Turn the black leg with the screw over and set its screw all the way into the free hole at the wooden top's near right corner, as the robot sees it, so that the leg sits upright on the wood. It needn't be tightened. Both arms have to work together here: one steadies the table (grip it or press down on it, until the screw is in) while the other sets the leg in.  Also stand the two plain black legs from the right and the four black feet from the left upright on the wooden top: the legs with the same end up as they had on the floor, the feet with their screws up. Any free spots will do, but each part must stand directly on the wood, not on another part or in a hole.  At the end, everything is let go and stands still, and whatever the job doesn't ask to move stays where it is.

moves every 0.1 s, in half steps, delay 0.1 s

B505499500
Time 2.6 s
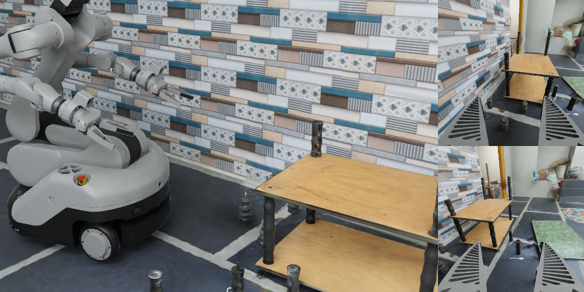C520 R421640658587538470466504406119e277594733 L467639782587538468465500406119e314590838 E500539

B510498500
B514497500
B518496500
B521496500
B522495500
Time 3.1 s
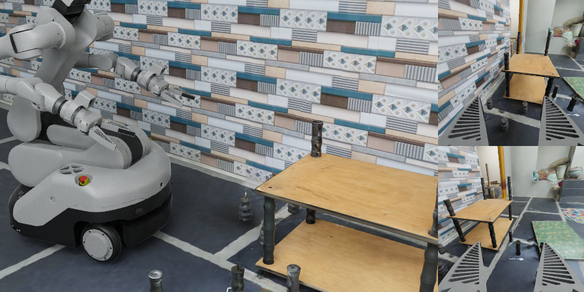C520 R424640657587538470466504406119e280594731 L470639781587538468465500406119e317590837 E500539

B522495500
B522495500
B522494500
B522494500
B522494500
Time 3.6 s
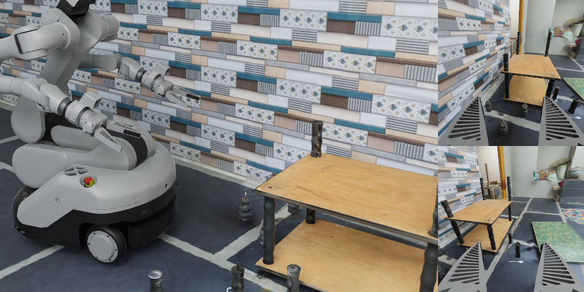C520 R429640654587538470466504406119e285594728 L476638777587538468465500406119e322590834 E500539

B522494500
B522495500
B522495500
B522495500
B522494500
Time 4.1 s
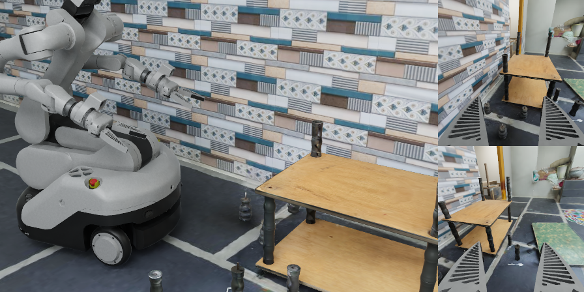C520 R435639650588538470466504406119e291594725 L481638774587538468465500406119e327590830 E500539

B522494500
B522494500
B522494500
B522495500
B522495500
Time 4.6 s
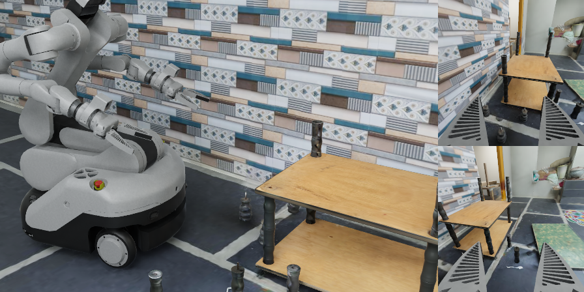C520 R440640647587538470466504406119e296594721 L486638771587538468465500406119e333590827 E500539

B522495500
B522495500
B522494500
B522494500
B522494500
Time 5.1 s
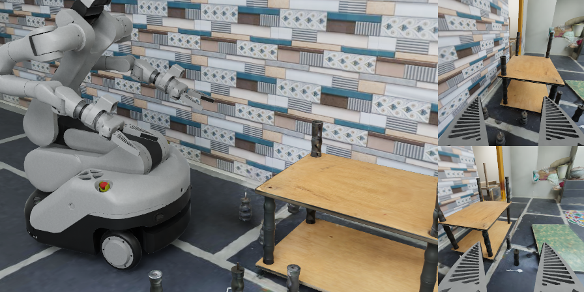C520 R446640644587538470466504406119e302594718 L492638767587538468465500406119e338590824 E500539

B522494500
B522494500
B522495500
B522495500
B522495500
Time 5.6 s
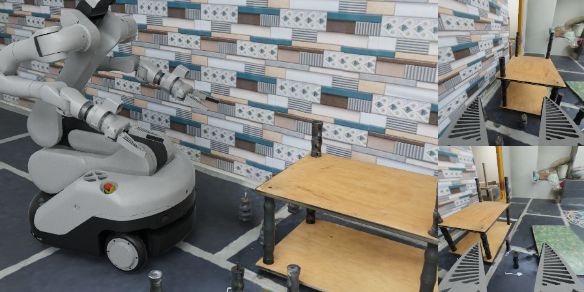C520 R450640641587538470466504406119e306594715 L497638764587538468465500406119e343590821 E500539

B522494500
B522494500
B522494500
B522494500
B522495500
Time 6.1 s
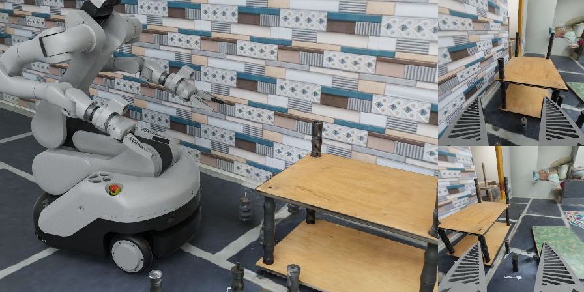C520 R456640637587538470466504406119e312594711 L503638761587538468465500406119e349590817 E500539

B522495500
B522495500
B522494500
B522494500
B522494500
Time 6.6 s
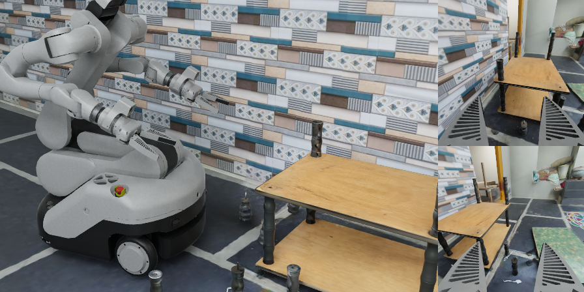C520 R462640634587538470466504406119e318594708 L508638757587538468465500406119e354590814 E500539

B522494500
B522495500
B522495500
B522495500
B522494500
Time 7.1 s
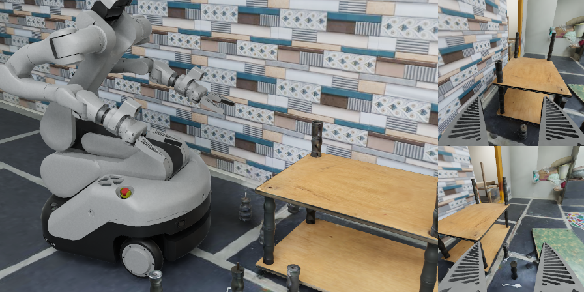C520 R467640630587538470466504406119e323594705 L514638754587538468465500406119e360590810 E500539

B522494500
B522494500
B522494500
B521495500
B521495500
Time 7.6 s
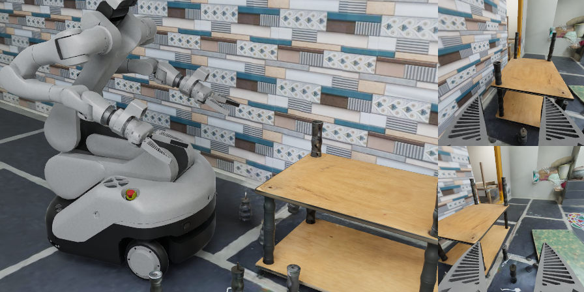C520 R473640627587538470466504406119e329594701 L519638751587538468465500406119e365590807 E500539

B521495500
B517495500
B512496500
B508497500
B505498500
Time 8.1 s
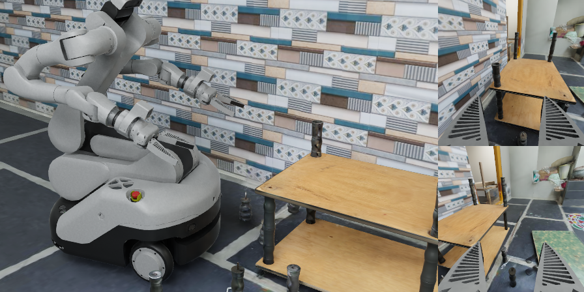C520 R477640624587538470466504406119e333594699 L523638748587538468465500406119e369590805 E500539

hold
hold
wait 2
R492520495501498502500 L504522494501502504500
R484540491501498504500 L510544488503504507500
R475556486500498506500 L517560483506506511500
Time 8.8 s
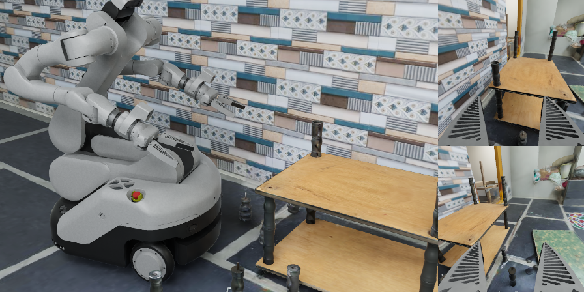C520 R476643624587540472467504406119e333594698 L524643747585541467464500407119e373593805 E500539

R471562485501498508500 L521564482509508512500
R471560485501496508500 L523562483509508512500
R473560485502496506491e493508477 L523562481508508510490
R474560482502496506491 L525564480509508512490
R474562482500496506500 L524566478509508512495
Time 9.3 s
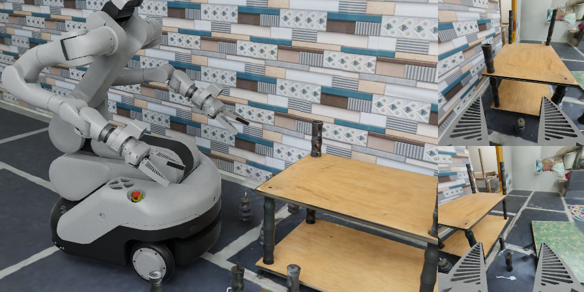C520 R468660620585546475470503405109e332595695 L528660743578552465459501409108e384608807 E500539

R485538489 L520540484505506507500
R484538487500498504493 L518542487505506507493
R478550482500496506493 L520558484508506510493
R474560482501496508500 L522566479509508514500
R485536489 L520540490507506508500
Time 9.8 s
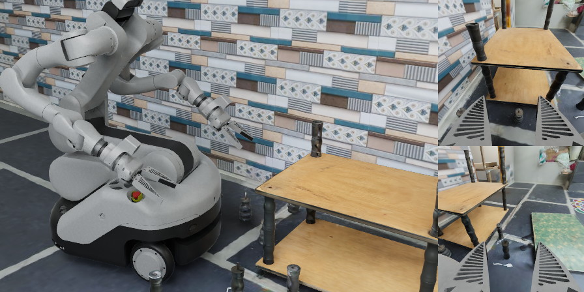C520 R461673617583552477472502404101e332598691 L532675739570562464454502411101e398618808 E500539

R486536486500498504493 L521538488505506507492
R478550482500496504493 L521556482506508511492
R475562479500494506500 L525566480509510512500
R485538484 L520540486505506507500
R488536485500498504500 L521540488505506507500
